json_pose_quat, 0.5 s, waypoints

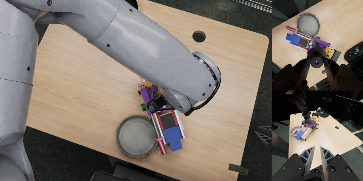R 302 -250 202, 31 70 -64, 92 -40 1, 14. L 320 16 206, 15 11 -98, 48 86 17, 32. Camera 93 23 937, 27 9 -96, 33 -95 0
{"right": {"position": [0.302, -0.250, 0.202], "rotation": [0.229, -0.758, -0.497, -0.355], "gripper": 0.014}, "left": {"position": [0.320, 0.016, 0.206], "rotation": [0.057, 0.254, 0.963, 0.074], "gripper": 0.032}}

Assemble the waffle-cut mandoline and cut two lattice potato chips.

{"left": {"position": [0.320, 0.017, 0.199], "rotation": [0.055, 0.254, 0.963, 0.074], "gripper": 0.000}}
